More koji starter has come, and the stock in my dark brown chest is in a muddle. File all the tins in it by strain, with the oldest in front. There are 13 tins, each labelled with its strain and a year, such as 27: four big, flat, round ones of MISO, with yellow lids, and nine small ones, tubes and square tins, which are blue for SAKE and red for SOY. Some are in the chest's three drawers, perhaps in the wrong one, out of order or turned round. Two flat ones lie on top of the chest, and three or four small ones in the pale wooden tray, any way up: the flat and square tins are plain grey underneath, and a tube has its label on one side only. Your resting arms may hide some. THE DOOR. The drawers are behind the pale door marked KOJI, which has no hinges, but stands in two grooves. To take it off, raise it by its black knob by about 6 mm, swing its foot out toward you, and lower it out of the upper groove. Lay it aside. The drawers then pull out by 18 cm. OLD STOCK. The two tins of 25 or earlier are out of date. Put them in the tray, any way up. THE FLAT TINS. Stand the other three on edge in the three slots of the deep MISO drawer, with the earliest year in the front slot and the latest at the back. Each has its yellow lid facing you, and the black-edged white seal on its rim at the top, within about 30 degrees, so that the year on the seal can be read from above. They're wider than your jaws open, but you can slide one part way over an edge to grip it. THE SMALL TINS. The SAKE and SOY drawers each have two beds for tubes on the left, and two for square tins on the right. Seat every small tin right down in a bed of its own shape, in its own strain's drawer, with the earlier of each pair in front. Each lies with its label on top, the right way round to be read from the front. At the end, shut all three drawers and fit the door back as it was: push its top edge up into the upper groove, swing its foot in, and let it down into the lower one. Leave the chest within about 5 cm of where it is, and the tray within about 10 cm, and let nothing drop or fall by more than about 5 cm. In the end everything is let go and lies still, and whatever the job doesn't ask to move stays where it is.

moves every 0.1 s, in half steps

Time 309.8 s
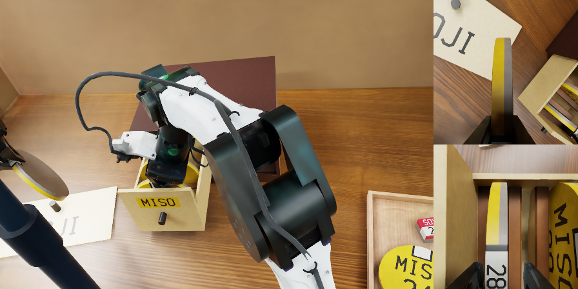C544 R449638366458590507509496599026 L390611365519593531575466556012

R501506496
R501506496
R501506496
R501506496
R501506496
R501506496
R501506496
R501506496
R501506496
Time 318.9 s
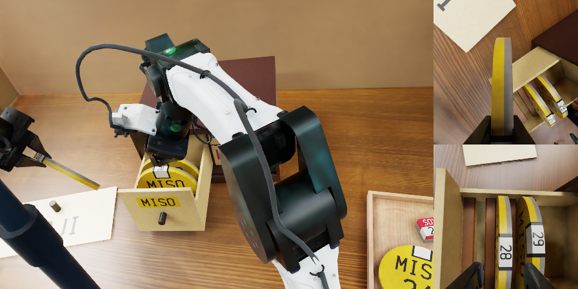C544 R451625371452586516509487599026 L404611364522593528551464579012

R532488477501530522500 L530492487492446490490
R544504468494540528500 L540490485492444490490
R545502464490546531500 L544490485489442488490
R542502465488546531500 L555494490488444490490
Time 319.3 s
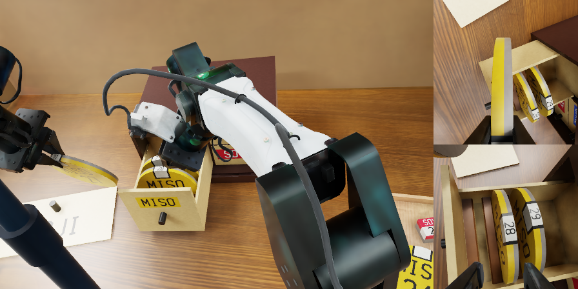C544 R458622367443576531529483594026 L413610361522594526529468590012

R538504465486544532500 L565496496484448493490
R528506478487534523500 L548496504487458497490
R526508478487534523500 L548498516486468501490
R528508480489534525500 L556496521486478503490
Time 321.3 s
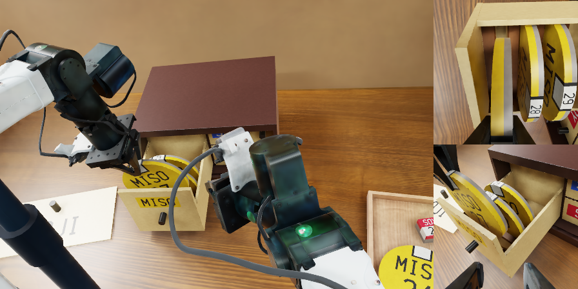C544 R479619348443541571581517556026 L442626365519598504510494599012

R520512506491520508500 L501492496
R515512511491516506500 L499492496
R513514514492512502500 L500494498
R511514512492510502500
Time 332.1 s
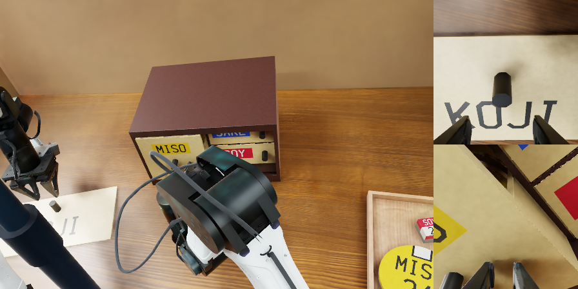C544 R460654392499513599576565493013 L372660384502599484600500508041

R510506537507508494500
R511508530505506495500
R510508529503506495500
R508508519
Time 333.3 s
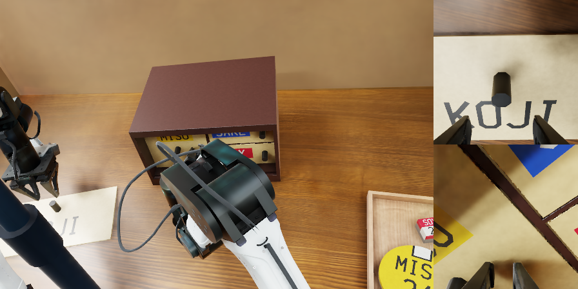C544 R461653401502509600576564492013 L372660384502599484600499508041

R505516505
R505516505
R505516505
R505516505
R505516505
R505516505
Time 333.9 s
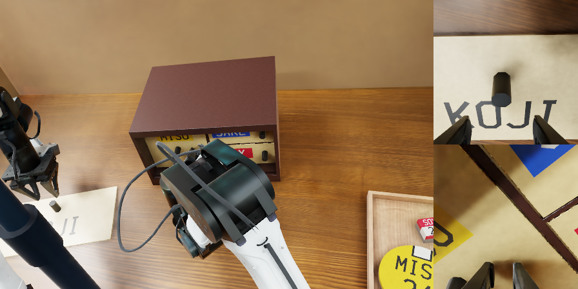C544 R461653401502509600577564493013 L372660384502599484600499508041

R505516505
R505516505
R505516505
R505516505
R505516505 L498518500
R505516505 L498532498500498500500
R505516505 L499540494
R505516505 L503548485494498499500
R505516505 L504550481491498498500
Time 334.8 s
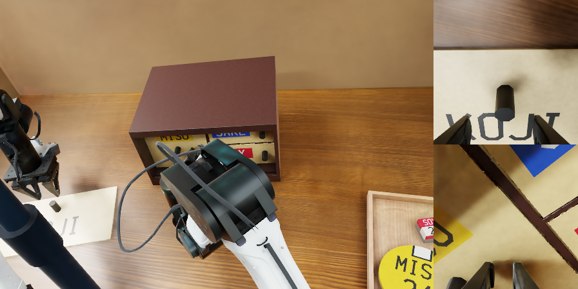C544 R461653401502509600577564493013 L371662386501599487600500509041

R505516505 L504550481491498498500
R505516505 L506542478491498498500
R505516505 L506540478491498498500
R505516505 L506540480491498498500
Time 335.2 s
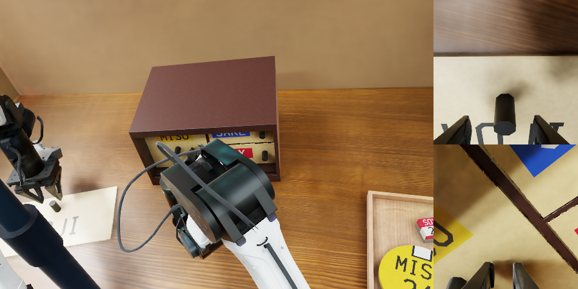C544 R461653401502509600577564493013 L371665386501599488600500509041

R505516505 L504542481491498498500
R505516505 L506544480489498498500
R505516505 L506540478489498498500
R505516505 L506534480491500498500
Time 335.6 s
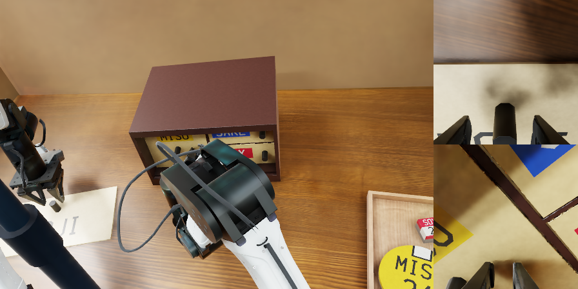C544 R461653401502509600577564493013 L371668386501599487600500509041

R505516505 L504528481491500498500
R505516505 L504528481491500498500
R505516505 L506526480491498498500
R505516505 L504526481491498498500
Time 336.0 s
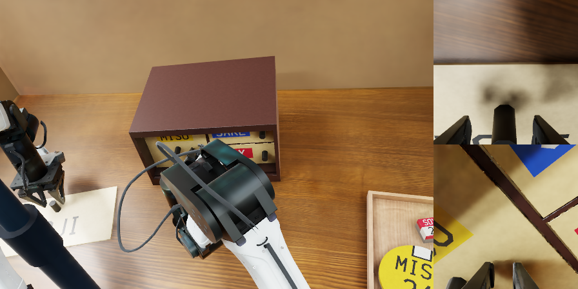C544 R461653401502509600577564493013 L371669385502599486600500509041

R505516505 L505520485494500499500
R505516505 L502512491
R505516505 L501504496
R505516505
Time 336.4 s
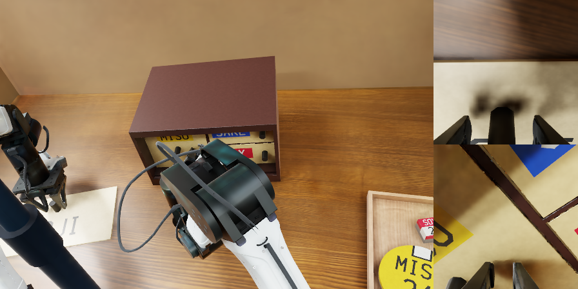C544 R461653401502509600577564493013 L372671383502599484600499509041

R505516505
R505516505
R505516505
R505516505
R505516503 L500500500500500500460
R505516505 L500500500500498500460
R505516505 L500500500500500500484
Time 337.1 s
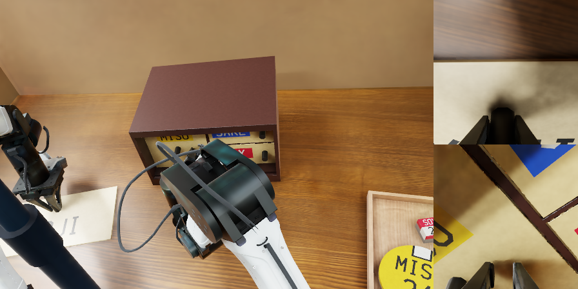C544 R461653401502509600577564493013 L372671383502599484600499509015

R505516505 L500500500500500500485
R505516505 L500500500500500500485
R505516505 L500500500500500500485
R505516505
R505516505
R505516505
R505516505
R505516505
R505516505
R505516505
R505516505
R505516505
R505516505
R505516505
R505516505
R505516505
R501514475494498499500 L500482500
R499512445488492501500 L500466500
R497512419484488499500 L498452502
R504484415484484499500 L509426502508500500490
R499456420488480501500 L515402511519500502490
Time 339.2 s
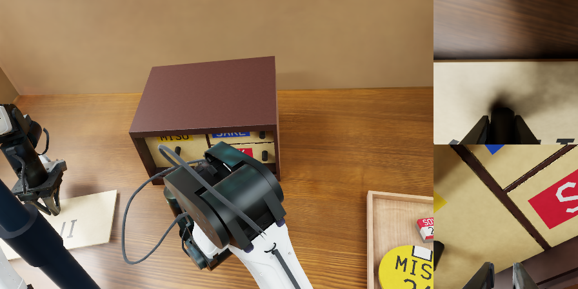C544 R465656392500520598581558488013 L373669379503598478600499509015

R505448427490478500500 L519386514527500502490
R518452439492476493500 L540394508535502503490
R532458448495476487500 L560412495539504502490
R541460454496476480500 L577430478538504498490
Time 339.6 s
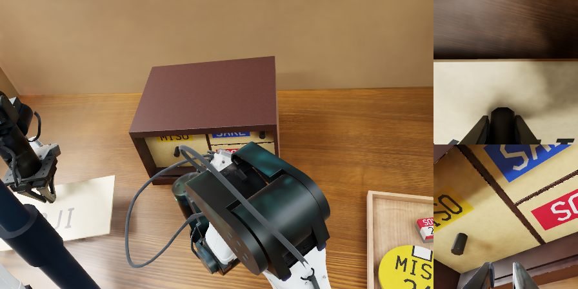C544 R469649384491525597584554494013 L378656378501600493600499508015

R529474465498482482500 L556452484526502497490
R529472463500478482500 L558454486526500497490
R536476456499476478500 L565456486530502498490
R549468453499474476500 L579448477536502498490
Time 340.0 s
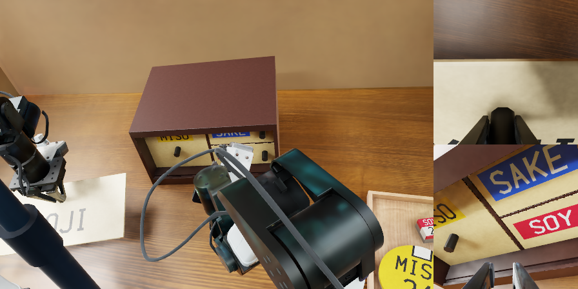C544 R477644380487527595589545499013 L388651374501600506600498506016

R548456449503472475500 L582444481540502498490
R548458445505468474500 L582448481540500496490
R541464444507468474500 L576456482536500496490
R539468441507466474500 L574458482536498498490
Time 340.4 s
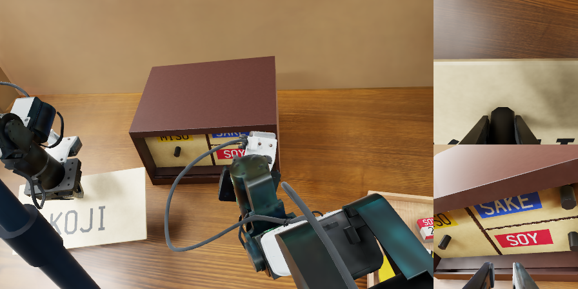C544 R489635375482527594594534508013 L402645370504597526600495501016

R536472437509466474500 L572460485536496498490
R534470438511466475500 L567462486537494500490
R531470434513466477500 L563464491537494500490
R530474430513464477500 L562466495539492500490
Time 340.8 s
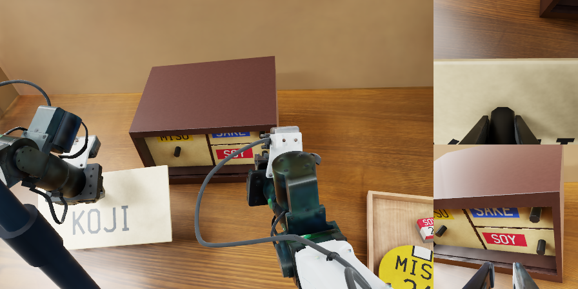C544 R500628367476525594596522519013 L416642367507591542600494496016

R526476429513464477500 L560466495539492500490
R517478425513464477500 L559468498539490500490
R512482420516464478500 L560468502541490500490
R510482420518466480500 L557468506541488500490
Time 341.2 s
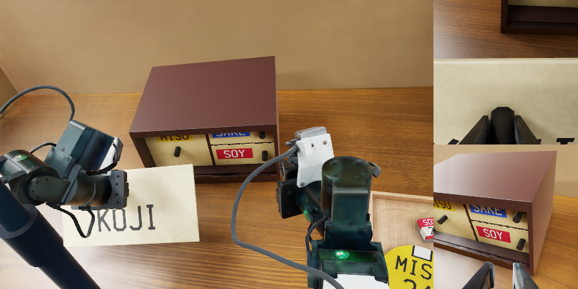C544 R510621357470522593595509528013 L430641366509582556600494492016

R503490416515468483500 L555470509543488501490
R493496409513468485500 L556474513543488501490
R489494408514470487500 L553482511542490503490
R478500437512472491500 L556484515542490503490
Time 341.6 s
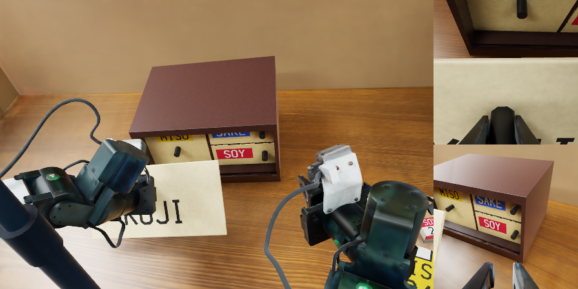C544 R515618344466519592594500534013 L443640366511570571599494490016

R468502466509474494500 L561484516544490503490
R470510484504480499500 L554484515542490503490
R479512488500488502500 L553486517542492503490
R486512491500492502500 L556486521544492503490
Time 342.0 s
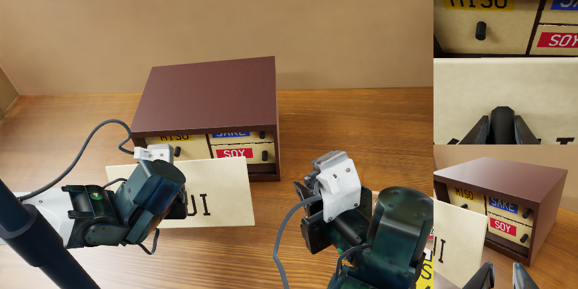C544 R512617342460516590591497541013 L456641368514555583599492489016

R488512492500494502500 L553488519540492506490
R491516496 L545498529537494511490
R495514497 L542500542535494511490
R498506498 L526496537527494513490
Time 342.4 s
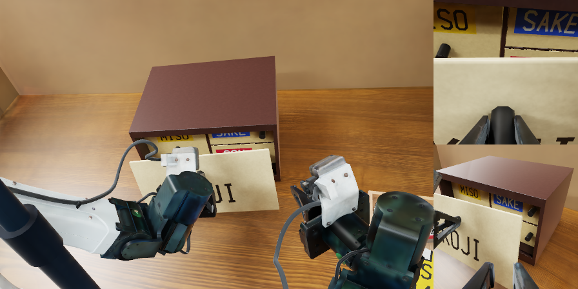C544 R511618341458516589590497543013 L467644373514540591599492488016

L506500540520494516490
L501486545517494511490
L497484546514494507490
L499484543510496508490
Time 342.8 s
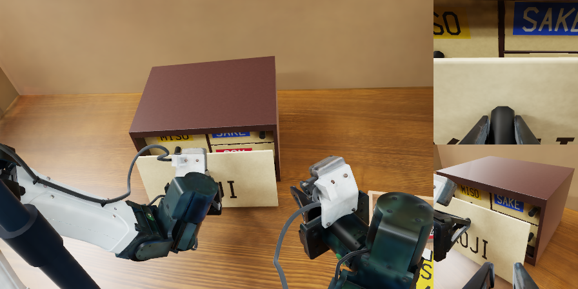C544 R511619341458516589590497543013 L468647378512535593599497489016

L504480538509498504490
L507478535508498500490
L513476532508498498490
L514478526
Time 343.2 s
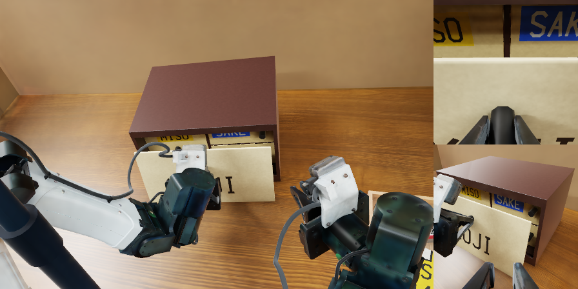C544 R511619341458516589590497543013 L467648382510534594599499489016

L514478526
L512480528
L513482532
L512482526
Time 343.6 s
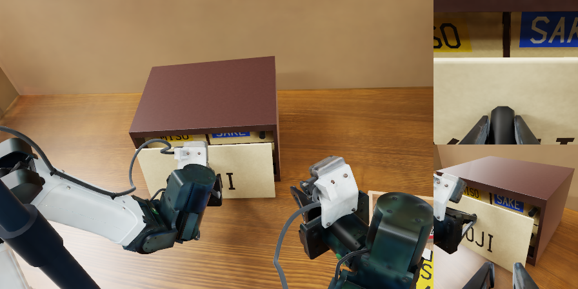C544 R511619341458516589590497543013 L467648384510533594599499490016

L510482520
L512482516
L510482516
L509482514
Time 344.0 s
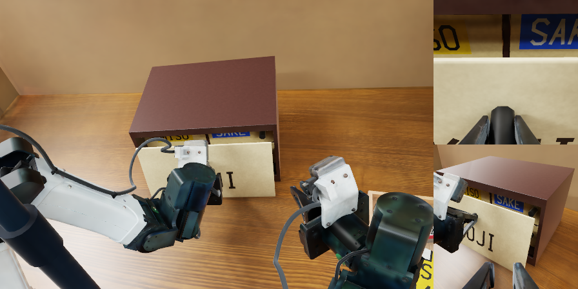C544 R511619341458516589590497543013 L468648385510533594599499490016

L509482514
L508482510
L508482509
L505484505
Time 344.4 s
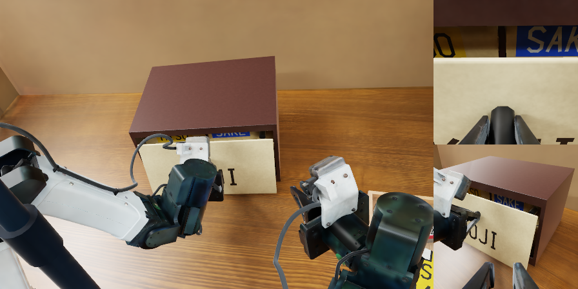C544 R511619341458516589590497543013 L469647386510532594599499489016

L502490502
L500494500
L498494500
L500494500
L500494500
L498494500
L498496500
hold
L498496500
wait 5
L498498500
L496500499
hold
hold
hold
hold
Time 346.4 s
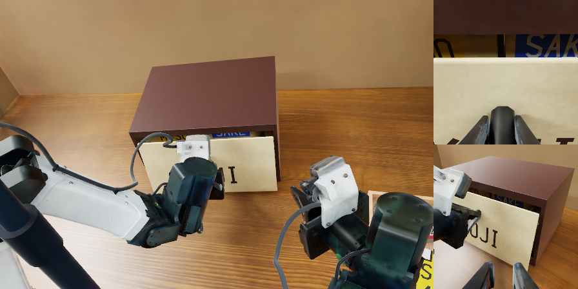C544 R511619341458516589590497543013 L469646386510531594599498490016

hold
L496502499
L496502499
L498502498
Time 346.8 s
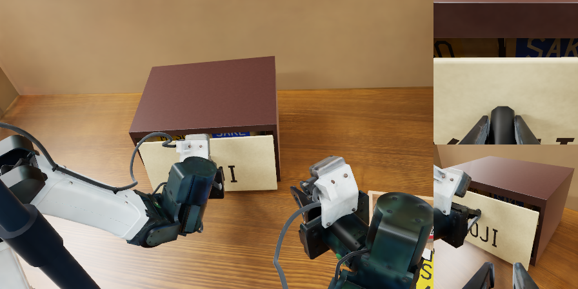C544 R511619341458516589590497543013 L469646387510531595599498490016

L497504497
L497506497
L498506498
hold
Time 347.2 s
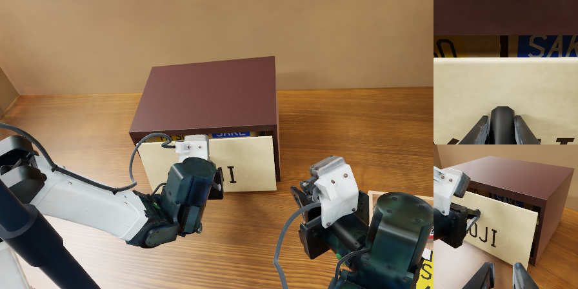C544 R511619341458516589590497543013 L468646386510531594599498490016

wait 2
L501500504
L500498508502500500490
L502496512
L503498514
L505500515
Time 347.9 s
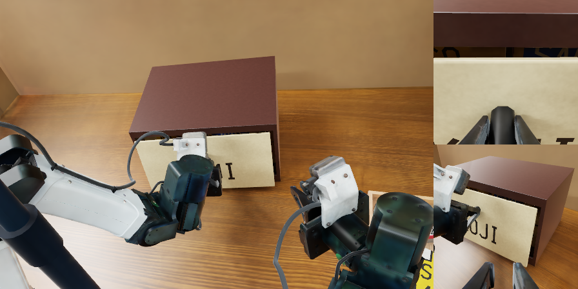C544 R511619341458516589590497543013 L467645388509530595600498491016

L510498516
L511498514
L511498514
L511498514
L511498514
L511498514
L511498514
L511498514
L509498514
L509498514
L509498512
L509498512
L509498512
L509498512
L511498512
